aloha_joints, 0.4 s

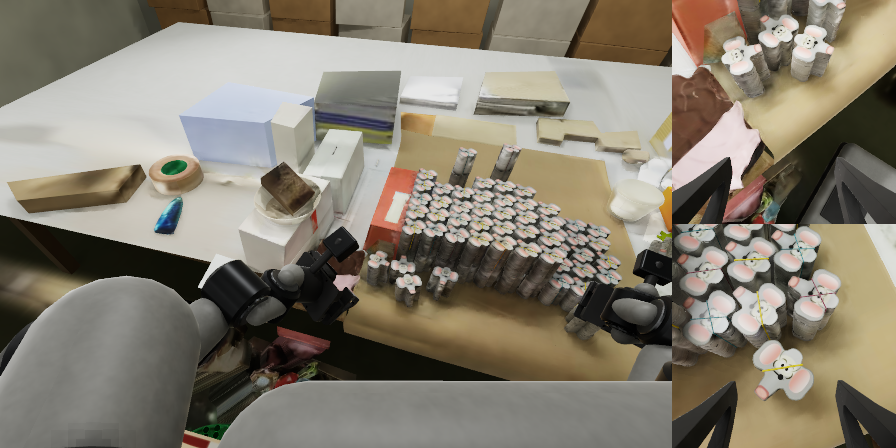R joints 31 0 40 -144 15 75 1, 366 -423 101, 53 -36 -76, -58 -82 -1, 63. L joints 15 52 -19 -147 12 51 -23, 402 52 122, 39 -59 -70, -83 -56 1, 67. Torso joints 680. Base. Camera 63 60 645, 69 1 -72, 0 -100 -1
[0.266, 0.911, -0.331, -2.574, 0.215, 0.886, -0.407, 0.74, 0.532, -0.001, 0.691, -2.510, 0.263, 1.311, 0.020, 0.70, 0.680, 0.000, 0.000, 0.000]

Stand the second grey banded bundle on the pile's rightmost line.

[0.266, 0.911, -0.331, -2.574, 0.215, 0.886, -0.407, 0.75, 0.500, 0.020, 0.634, -2.279, 0.220, 1.120, 0.023, 0.68, 0.680, 0.000, 0.000, 0.000]
